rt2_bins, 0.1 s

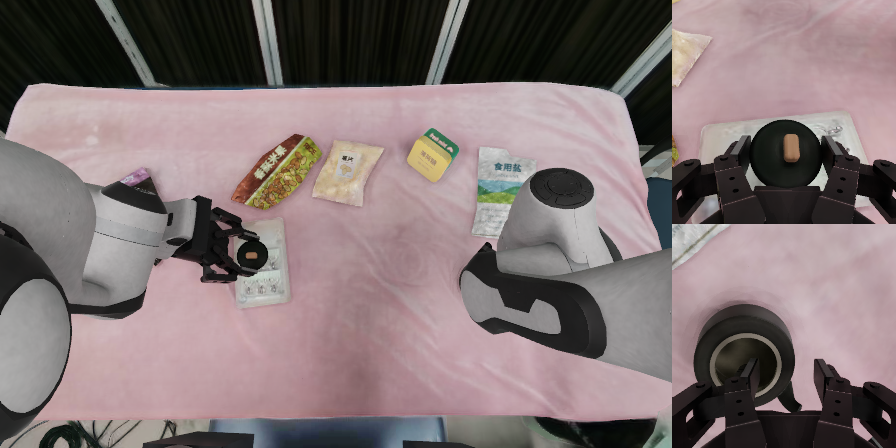R 352 -315 73, -13 -15 -98, -65 -73 20, 45. L 403 159 57, 3 -72 -70, -100 -4 1, 56. Camera 150 -8 862, 37 1 -93, 4 -100 1

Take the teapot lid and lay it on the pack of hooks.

0 128 128 127 128 128 128 119 128 127 127 128 128 128 206
